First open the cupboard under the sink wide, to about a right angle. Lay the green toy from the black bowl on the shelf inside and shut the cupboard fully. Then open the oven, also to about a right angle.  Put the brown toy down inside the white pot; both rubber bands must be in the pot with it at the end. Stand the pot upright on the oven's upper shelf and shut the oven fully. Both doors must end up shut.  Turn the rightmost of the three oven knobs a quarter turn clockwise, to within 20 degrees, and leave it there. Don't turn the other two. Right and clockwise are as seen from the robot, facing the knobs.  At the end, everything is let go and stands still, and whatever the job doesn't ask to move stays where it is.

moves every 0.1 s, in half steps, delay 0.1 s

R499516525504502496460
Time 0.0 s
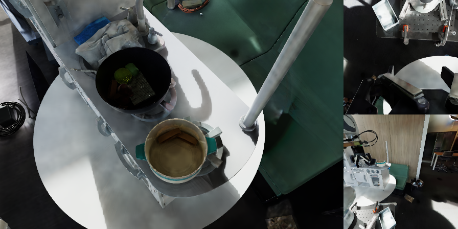C564 R440611230499597478421513560087e363541155

R498532551509506492460
R497536555509506492461
R495544568510510490470
R495548576513510491479
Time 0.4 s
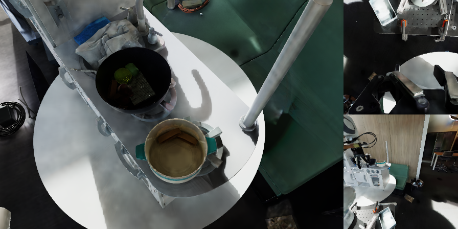C564 R440615236502598481422513561057e364540156

R496554586516512488488
R495542568513510491500
R495544568513510491500
R496544575514512489500
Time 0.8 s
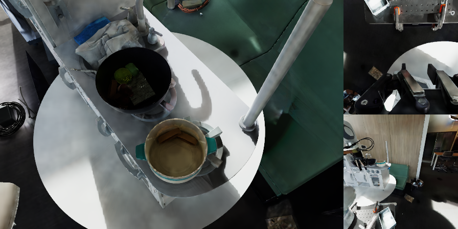C564 R440622246506599486425514565045e366538159

R496550583516512488500
R495542568513510491500
R495544571513510491500
R496546575514512489500
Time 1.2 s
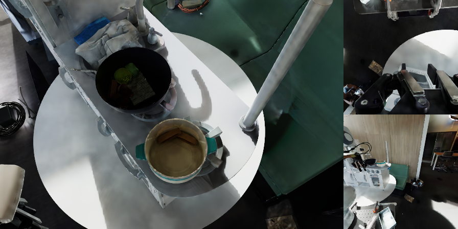C564 R439629257511599492429514569045e368537163

R494552585517514489500
R495542568513510491500
R494546569513510493500
R498546574513512491500
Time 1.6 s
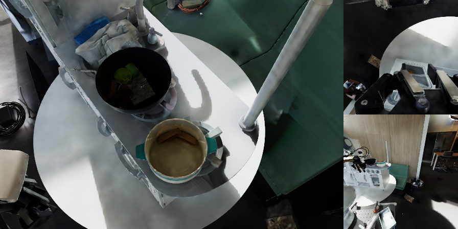C564 R439635267516599498432513572045e371535169

R500550582516512488500
R501542565512510489500
R506544565512510489500
R511546570513512488500
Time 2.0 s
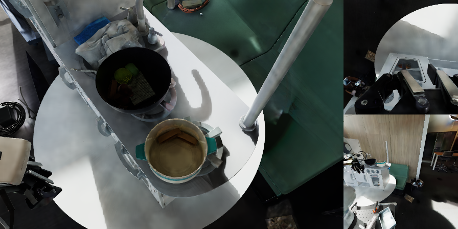C564 R437642277520598504436510576045e374533175

R512550580515512486500
R509540565512510489500
R506542571512510489500
R507542578512510489500
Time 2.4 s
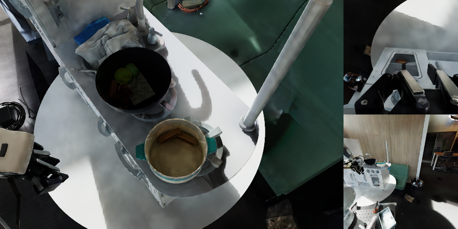C564 R437649286526596509440509580045e379533184

R508546591515510486500
R506538577512508492500
R505542581513510493500
R506542585514510492500
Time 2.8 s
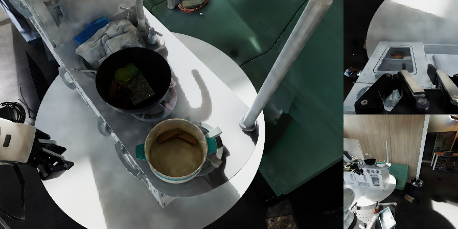C564 R437655296533594512444509582045e385533193

R507546595517512489500
R503540579514508495500
R502544584516510496500
R504542586516510496500
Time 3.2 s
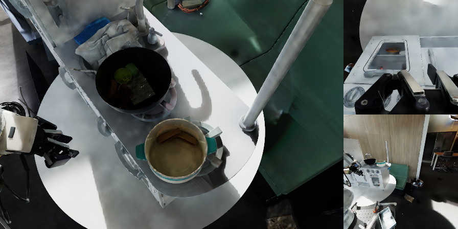C564 R437661305539591516448507585045e395535202

R503542588516510493500
R502540581514510495500
R502528558509508495500
R505522550506506495500
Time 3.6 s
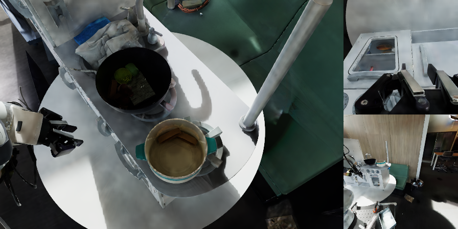C564 R436667315542588522450502587045e404538209

R510516543506506495500
R510512540506506492500
R512512536504506493500
R510512531504506493500
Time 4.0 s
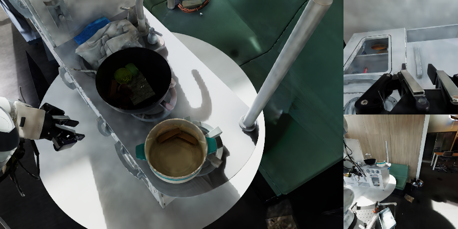C564 R435670320543587523452501588045e408541214

R510510529503506494500
R512508527503506494500
R511508526503504494500
R512506524504504493500
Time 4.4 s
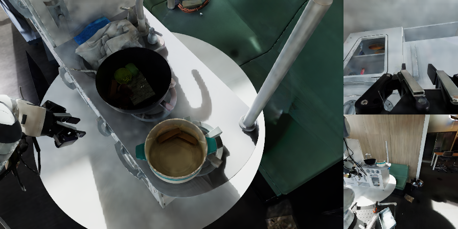C564 R435671323545586524453500588045e410543217

R511504517503504494500
R512500513502504496500
R512498510
R512496507
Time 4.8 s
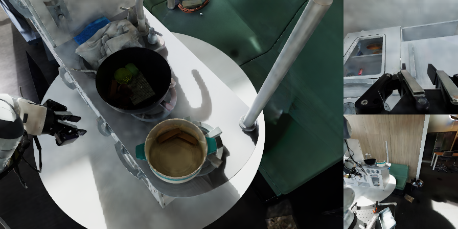C564 R435672324545586524454499589045e411544218

R511496506
R511496506
R508496506
R507498504
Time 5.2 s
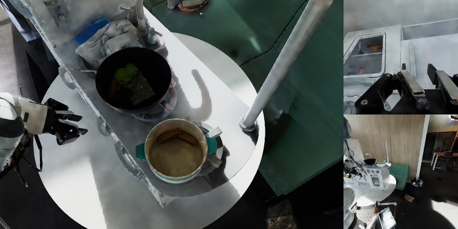C564 R436672325546585524455500589045e411544218

hold
hold
hold
hold
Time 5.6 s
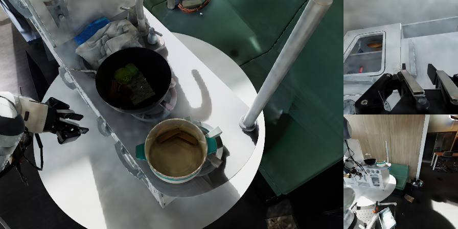C564 R437672325547585524455500589045e411545219

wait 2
R508522506
R521546513
R528566518
R530574521
R526568522
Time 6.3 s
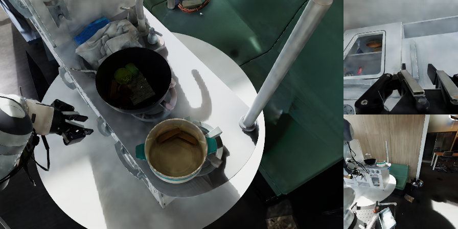C564 R441678326548584524455501589045e414548222

R516550520
R511536520
R508528517
R508522514
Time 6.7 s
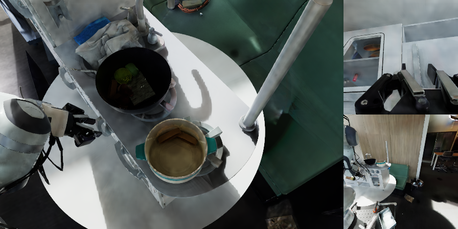C564 R443685328547585523455501589045e418552227

R508520512
R507518510
R507518510
R505518509
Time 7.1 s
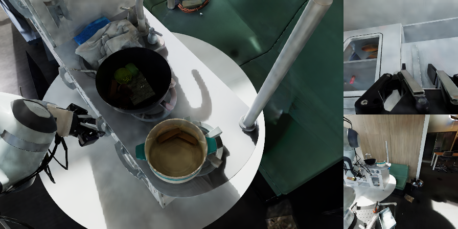C564 R445688329548585523455501589045e420555229

R504516510
R501512507
R500506506
R498502504
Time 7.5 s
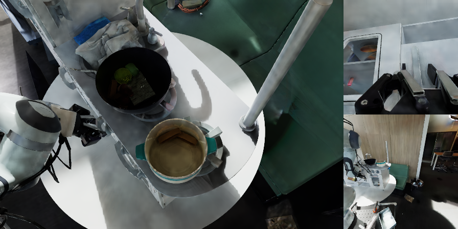C564 R446690330547585523455501589045e421556230

hold
hold
hold
R499500501501500501460
R499500501501500501460
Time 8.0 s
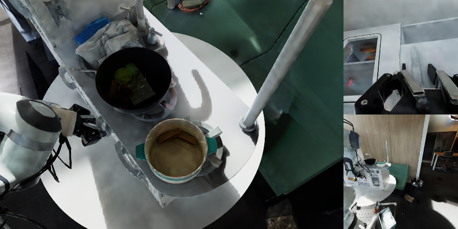C564 R446690330547585523455501589042e421556230

R499500501501500501460
R499500501501498501468
R497500500501498501476
R491498505501498501485
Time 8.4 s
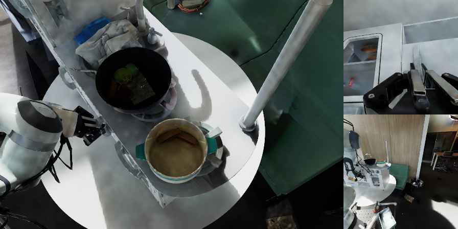C564 R447691330548585523456501590015e421556230

R491498505501498501485
R491498505501498501485
R491498505
R491498505
R491498505
R491498505
R491498505
R491498505
R491498505
R491498505
R468498495501506501490
R444498484501512501490
R420498473501518501490
R399498468501524501490
R386498470500524503490
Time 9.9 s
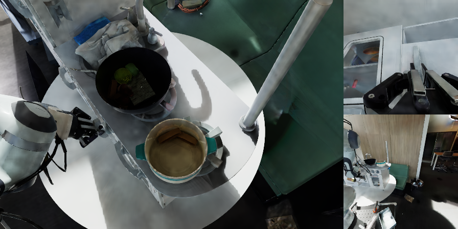C564 R442691327550584520462500592015e418555231

R382498474500524503490
R389498484498520504490
R397498492498518504490
R400496501498518504490
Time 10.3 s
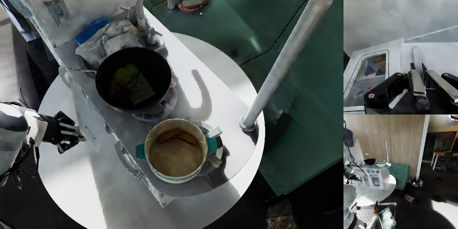C564 R429691323552584514474500596014e412553232

R399496507501520504490
R399496512500520503490
R405496518499520501490
R416496521499520501490
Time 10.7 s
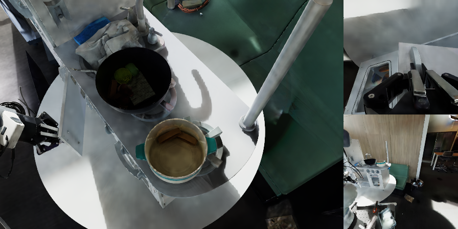C564 R415691322553584510484499599015e408554234

R424496524496520501490
R423496532496520501490
R414496537496520501490
R411496545496520504490
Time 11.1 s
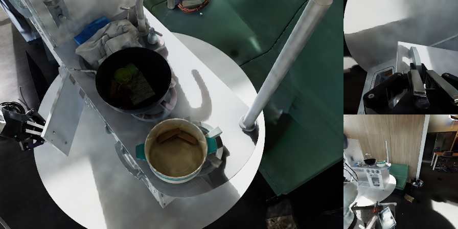C564 R405691324554584504496498600015e403557239

R411496551496518504490
R421496553496518504490
R429496553496518504490
R430496560494520503490
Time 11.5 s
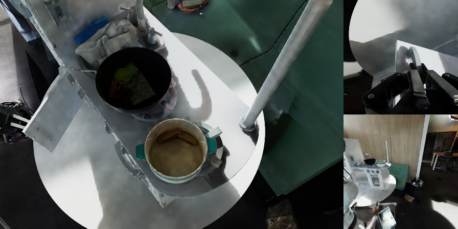C564 R393691330554584499506498600016e399563245

R430496566494522503490
R434496570494520503490
R441496569494520503490
R462494553494514503490
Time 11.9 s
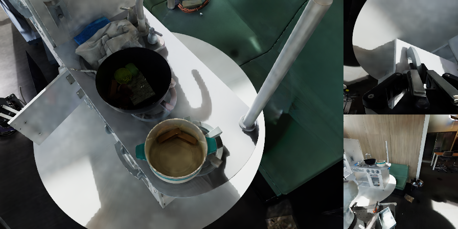C564 R383691338553584494516497599017e394570251

R472494546494512503490
R480494540493510504490
R485494536493510504490
R488494534493508504490
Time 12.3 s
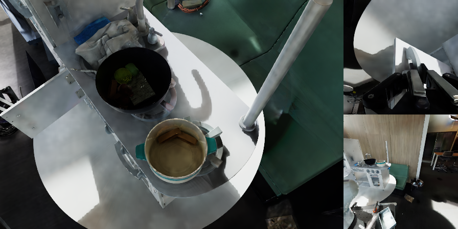C564 R379691343553584491522496597017e390577255

R491494528493506504490
R494494525493506504490
R494494522493506504490
R494494522493504504490
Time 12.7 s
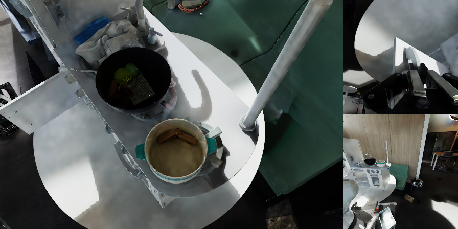C564 R377691346552584489526496596017e388581257

R495494521493504504490
R498494516493502504490
R500494511493500504490
R503494509493498504490
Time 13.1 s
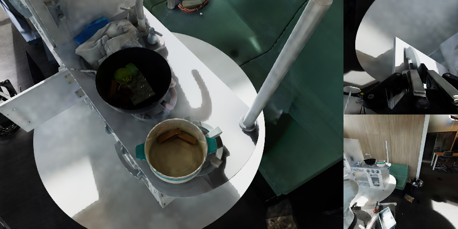C564 R375691348552584488529496596017e386584258

R504494504493498504490
R506494503493498504490
R506494503491498503490
R506496503491496503490
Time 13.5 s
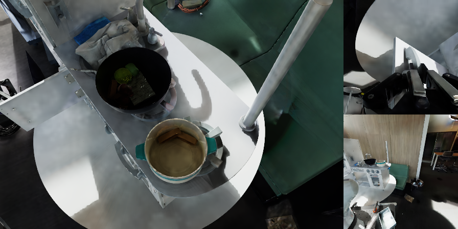C564 R375691349552584487529496596017e385585258

R507496502491496503490
R509494497491496503490
R510494496493496504490
R509496495493496504490
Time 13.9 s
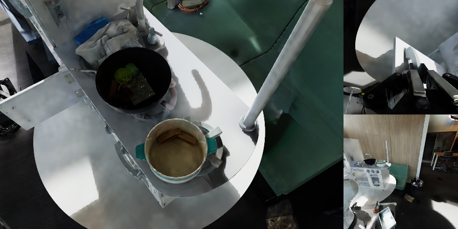C564 R375691350552584487529496595017e385586258

R509496495491496503490
R509494495491496503523
R509494495491496503523
R510496493491496503523
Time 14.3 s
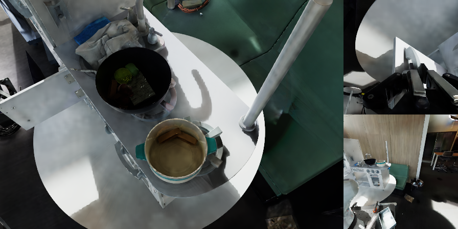C564 R375691350552585487528497596025e385586258

R507498490493498504515
R503502486494500503506
R499502484
R499502487
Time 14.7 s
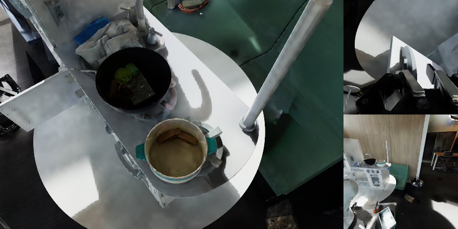C564 R376690350551585486527500596040e385586258

R499502490
R497502491
R497502494
R497500494
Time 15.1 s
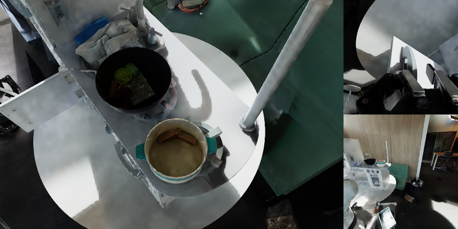C564 R376691349551585485527500596040e385586258

R496498496
R497498497
R497496500
R474474508
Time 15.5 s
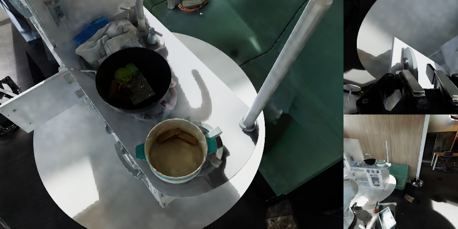C564 R376691349551585485527501596040e385586258

R450454514
R433420519
R424394524501498499500
R446366521503490503500
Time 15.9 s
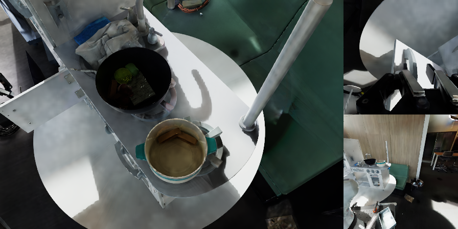C564 R369683350550585486527500596040e383584257

R470348515501484507500
R504338504501482510500
R530334497500480511500
R561346481500476511500
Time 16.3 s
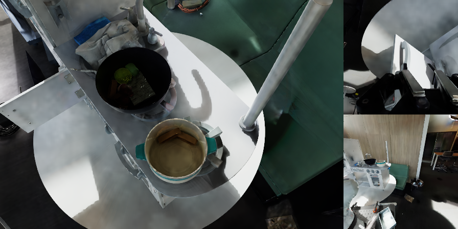C564 R364661353546588491520500598040e382575253

R583360469498472513500
R607382460500470511500
R623402459500468511500
R633416455501468510500
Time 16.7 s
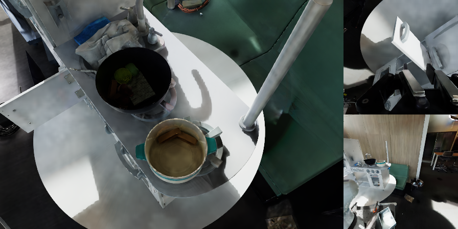C564 R377640350541591495507502600040e390560242

R636422452501468510500
R634424453501468510500
R632420453501468510500
R630418455502468511500
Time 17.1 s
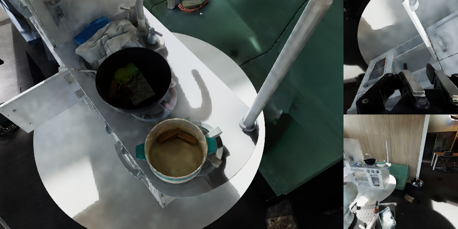C564 R398629344535594499493504600040e398548229

R627416457502468511500
R614424464504472510500
R599432471504474507500
R587440479505476506500
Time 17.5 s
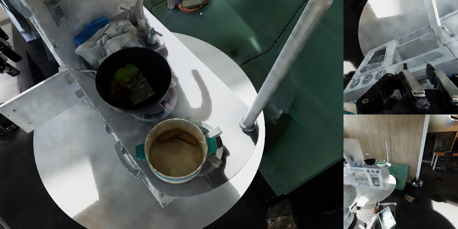C564 R417618337529596502480504598040e399541217

R561456489504482504500
R564458492504482504500
R571460494504480504500
R585456494504480507500
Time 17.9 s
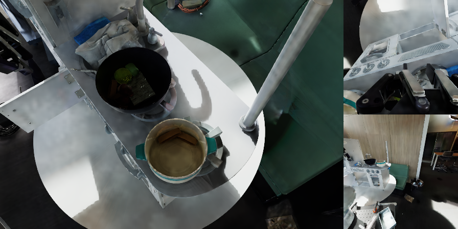C564 R426613334525597503472504596040e400539212

R574460497505484506500
R578460501505482506500
R582460505505480506500
R590458509504478507500
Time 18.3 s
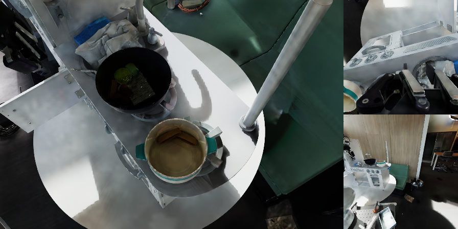C564 R437609331522598504465504594040e401538210

R576462511505484506500
R582468514504484507500
R584476517503482509500
R596480520501480510500
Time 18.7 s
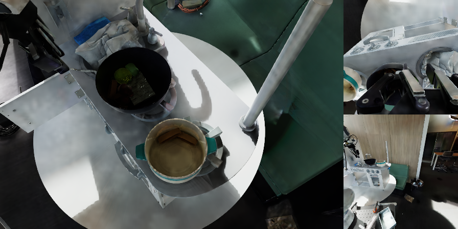C564 R448606329519598506458502591040e404538210

R581484520500482508500
R586492524498482510500
R587496525497482511500
R588498527497482511500
